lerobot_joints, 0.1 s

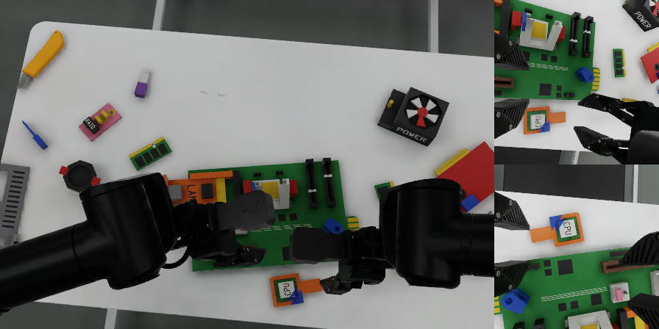R joints -82 -41 115 -121 -55 53 8, 293 -89 90, -2 23 -97, 100 5 -1, 38. L joints -33 48 -58 -131 33 70 -19, 323 45 140, 13 -48 -87, -97 -25 0, 36. Camera 128 38 1158, 31 3 -95, 10 -99 0
{"right_j1.pos": -82.2, "right_j2.pos": -40.8, "right_j3.pos": 115.2, "right_j4.pos": -120.7, "right_j5.pos": -55.5, "right_j6.pos": 53.3, "right_j7.pos": 8.4, "right_grip.pos": 37, "left_j1.pos": -33.3, "left_j2.pos": 47.7, "left_j3.pos": -58.1, "left_j4.pos": -131.0, "left_j5.pos": 32.7, "left_j6.pos": 69.9, "left_j7.pos": -19.2, "left_grip.pos": 35}

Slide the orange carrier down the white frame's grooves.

{"right_j1.pos": -83.6, "right_j2.pos": -40.1, "right_j3.pos": 121.7, "right_j4.pos": -121.1, "right_j5.pos": -44.6, "right_j6.pos": 46.7, "right_j7.pos": 14.6, "right_grip.pos": 38, "left_j1.pos": -34.6, "left_j2.pos": 48.1, "left_j3.pos": -59.2, "left_j4.pos": -130.8, "left_j5.pos": 34.8, "left_j6.pos": 69.3, "left_j7.pos": -17.7, "left_grip.pos": 36}
